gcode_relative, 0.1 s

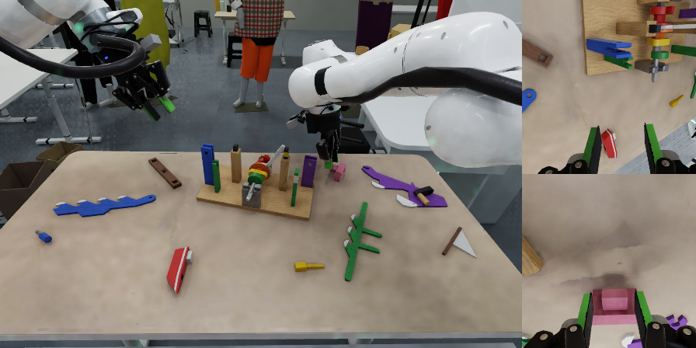R 658 -238 47, -14 -22 -97, 84 -54 0, 43. L 553 217 259, -11 -52 -85, -12 -84 53, 44. Camera -75 5 557, 79 -3 -61, -2 -100 2

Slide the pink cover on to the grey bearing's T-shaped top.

T1 G91 G1 X-0.6 Y-0.4 Z-3.7 A0.0 B0.0 C0.0 S43.7
T2 G91 G1 X0.0 Y0.0 Z0.0 A0.0 B0.0 C0.0 S43.5
